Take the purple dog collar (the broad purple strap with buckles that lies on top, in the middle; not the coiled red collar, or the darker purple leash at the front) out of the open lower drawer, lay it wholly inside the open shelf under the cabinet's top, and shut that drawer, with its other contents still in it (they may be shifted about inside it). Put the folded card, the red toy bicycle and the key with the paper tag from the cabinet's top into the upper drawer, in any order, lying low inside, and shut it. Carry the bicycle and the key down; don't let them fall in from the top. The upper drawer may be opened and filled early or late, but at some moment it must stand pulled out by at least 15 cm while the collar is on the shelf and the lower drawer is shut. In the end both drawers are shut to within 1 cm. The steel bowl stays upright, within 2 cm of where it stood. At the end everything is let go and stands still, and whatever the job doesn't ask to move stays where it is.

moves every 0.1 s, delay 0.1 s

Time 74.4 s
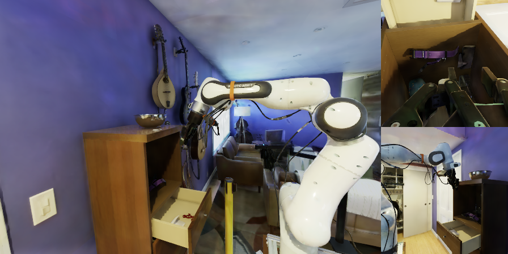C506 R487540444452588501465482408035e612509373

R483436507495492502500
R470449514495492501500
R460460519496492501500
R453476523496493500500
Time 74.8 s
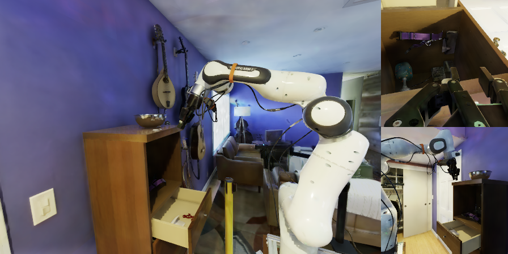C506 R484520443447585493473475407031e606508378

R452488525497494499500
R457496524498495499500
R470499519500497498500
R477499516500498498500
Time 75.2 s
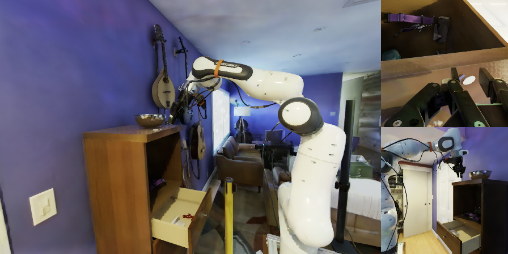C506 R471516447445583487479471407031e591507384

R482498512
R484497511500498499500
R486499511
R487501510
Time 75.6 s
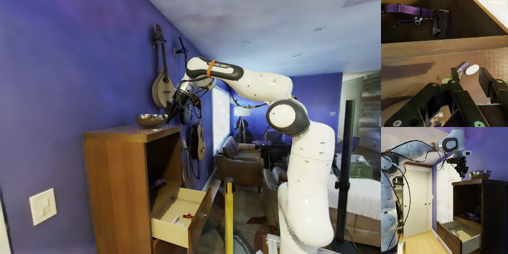C506 R465514450445582486481471406031e584508387

R489502510500498498500
R489502509
R490502510
R491502510
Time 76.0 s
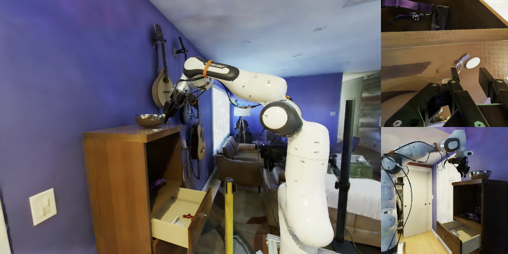C506 R462514450445582485482470406031e580508388

R494503509
R497503508
R499504507
R501504506
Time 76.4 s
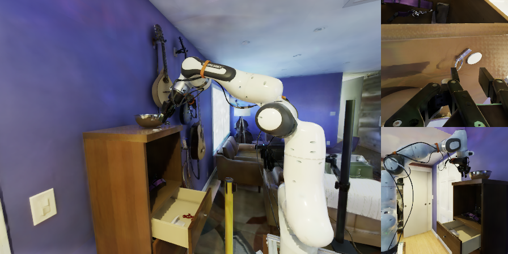C506 R460513451445582485483471406031e577509389

R501504506
R501504506
R500504505
R499503503
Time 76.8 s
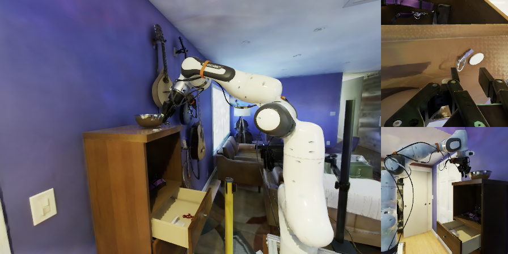C506 R461514452446583485482471406031e577509390

R498501501
hold
hold
hold
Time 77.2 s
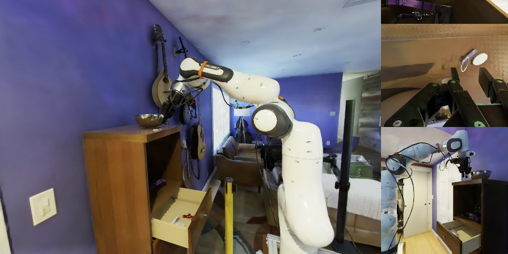C506 R460515453447583485482471406031e575509390

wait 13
R495508498
R489515498499501500500
R487519497
R485518498
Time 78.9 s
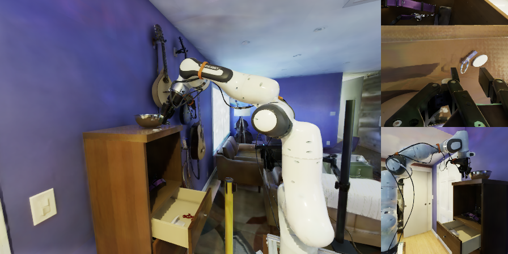C506 R459516452447583484482471406031e575509390

R487513499
R490508500
R493504501501502502500
R494503502501502502500
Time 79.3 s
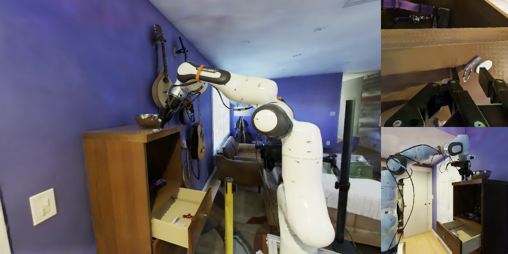C506 R457521452448584483482470406031e575509390

R495502501502502502500
R495502501502502502500
R496502500501501502469
R497502500501501502469
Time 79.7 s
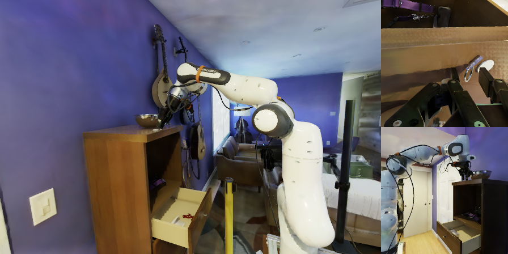C506 R457521452447583483482470406030e575509390

R497502500501501502471
R496501500502501502481
R497501500501501501490
R499504500501501500491
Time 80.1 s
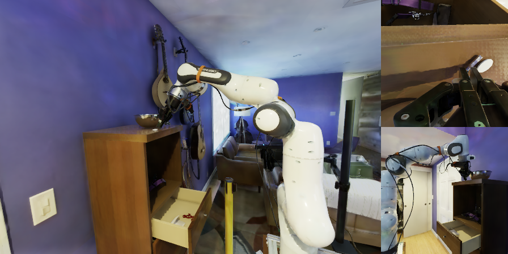C506 R456520452446582484482470406008e576509390

R499507501501501499492
R499507501501501499492
R500507502500501498493
R500507502
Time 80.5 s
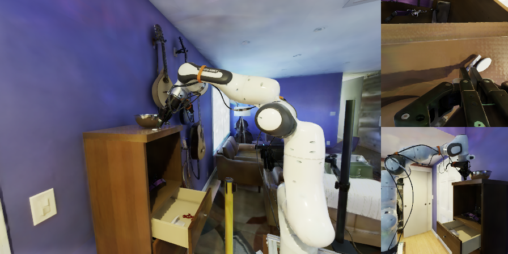C506 R456520452444582484482470406007e577509389

R500507502
R500507502
R500507502
R503501501
R506495500
R508487499
R510480498
R511473498
R512469499501500497495
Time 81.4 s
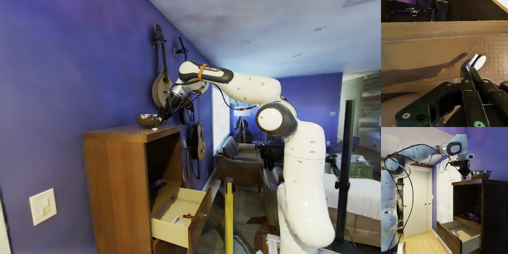C506 R457517451444581484482470406004e577509389

R509477502501500497500
R505485504501501497500
R501492506500501497500
R500496506500501497498
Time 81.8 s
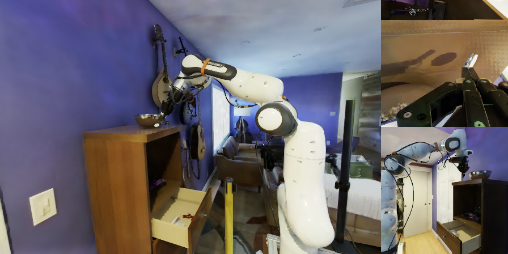C506 R459511449444581484483470406002e577509389

R500496506500501497498
R500495505
R500493504
R499490503
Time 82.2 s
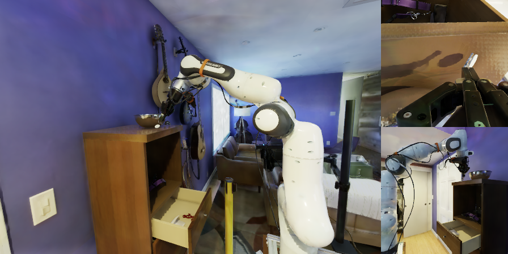C506 R460513450446583484481470406002e575509390

R499489501
R500490500
R500493499
R501497499
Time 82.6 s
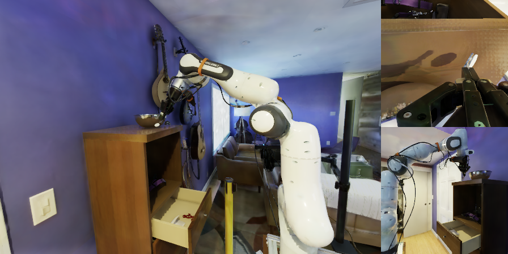C506 R459510451447583485481471406002e573510391

hold
hold
R500502499
R500502499
R500502499
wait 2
R515500495
R529499490500501500498
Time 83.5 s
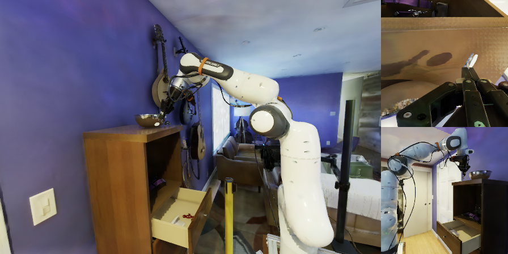C506 R459510451446583485481471406002e574510391

R543498486
R538497486502501499498
R540505484502502499498
R540514483503503498498
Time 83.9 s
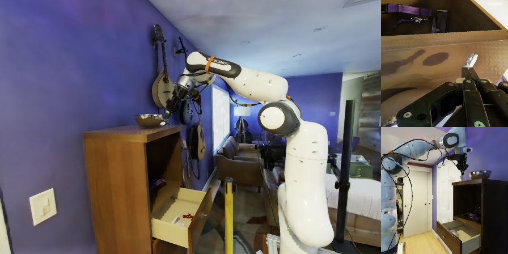C506 R468509450446583485480470407002e581508388

R539521485503504498498
R529532491504505498498
R520541496505506498498
R512549501505507497498
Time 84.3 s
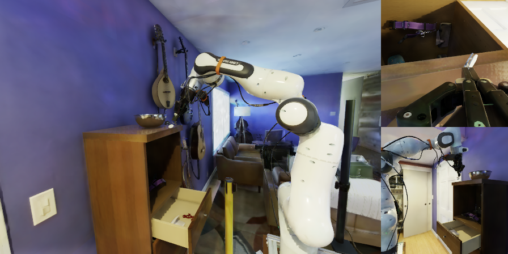C506 R478514448449585487476471407002e592507384

R507539501505505498498
R506539503505506498498
R506539506506506498498
R507544508506507497498
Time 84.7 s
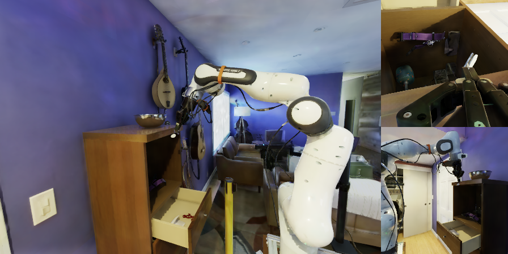C506 R480526449451587491470473408002e598507382

R506533505506505498498
R506534506506505498498
R506536507506506498498
R507541508507507497498
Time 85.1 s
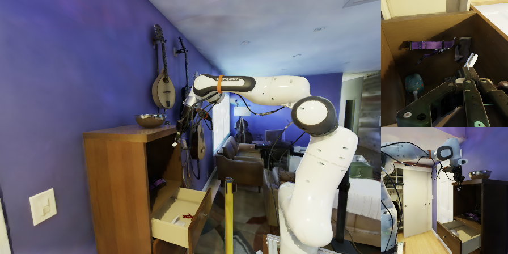C506 R480538451454588495465476410002e601507380

R506531506506505498498
R506533506507505498498
R506534507507506498498
R507540509507507497498
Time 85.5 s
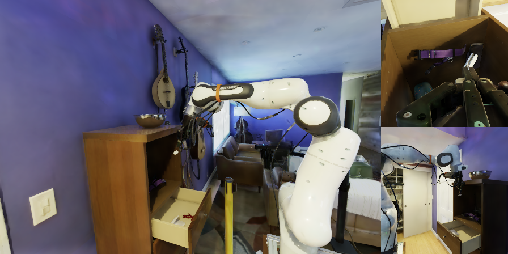C506 R481549454456590499459479411002e602507379

R506530505506505498498
R506532506507505498498
R506533507507505498498
R506539509508506497498
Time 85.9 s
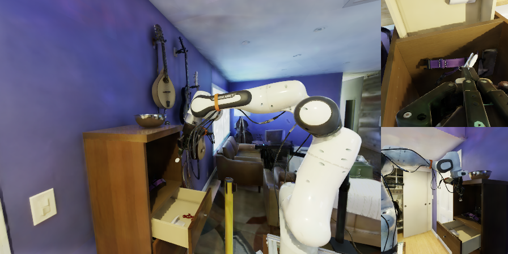C506 R482561456459591503453482413002e602507378

R505529506507504498498
R504531507507504498498
R503533509507505498498
R504539512507506497498
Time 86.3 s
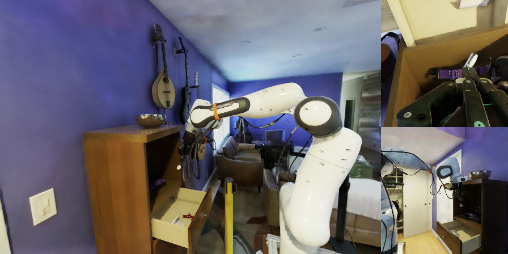C506 R484571458462592507449485416002e601507378

R502530509506504497498
R502532509506504497498
R501534510507504497498
R502540512508505497498
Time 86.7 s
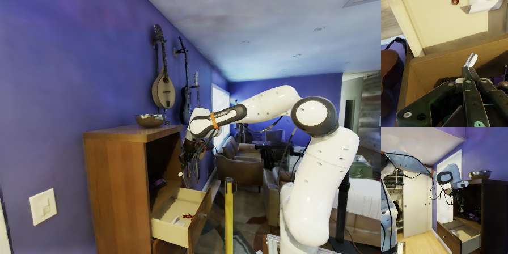C506 R485583460466593511444488418002e599507379

R501530509507503497498
R500532509506503497498
R500533509506503498498
R500539510507504498498
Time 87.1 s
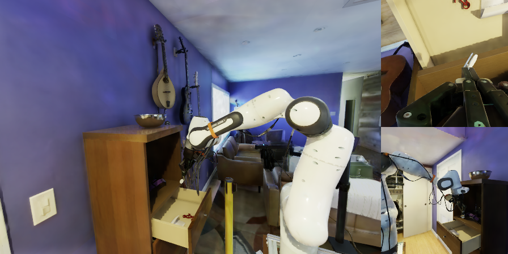C506 R486594463469594514439492421002e596507380

R500530508506502498498
R499532506506501498498
R498533506506501498498
R498538507506501499498
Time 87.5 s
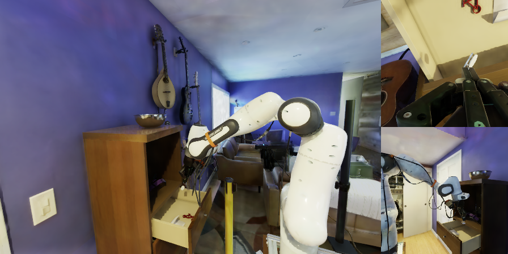C506 R487605465472595517436495423002e591507382

R498529505505500499498
R497532504504500499498
R497534503504499500498
R496536502504499500498
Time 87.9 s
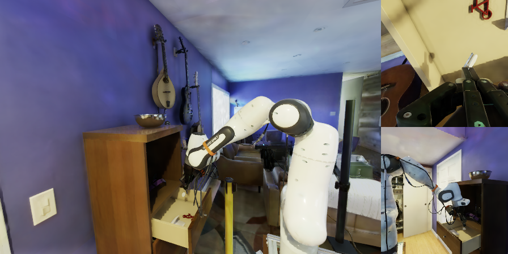C506 R487616466474595519434497425002e585507385

R496530501504499500498
R496526501504498501498
R495521501504498501498
R495518500503498502498
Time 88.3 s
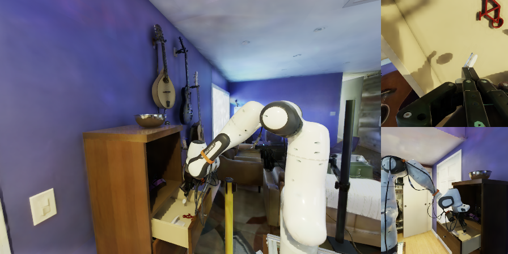C506 R487627466476595520434499425002e580508388

R495515499503498502498
R495512499502498502498
R495509499502497502498
R494507498502497502498
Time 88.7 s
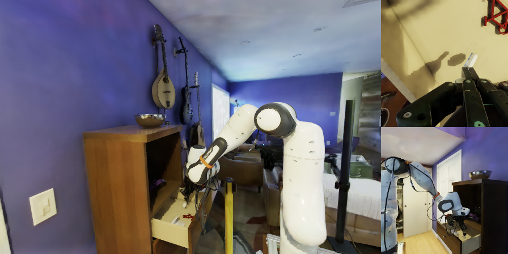C506 R488633467476595521433499426002e576509389

R494506498503496501498
R494506498503496501498
R494506498503496501498
R494503498503496502498
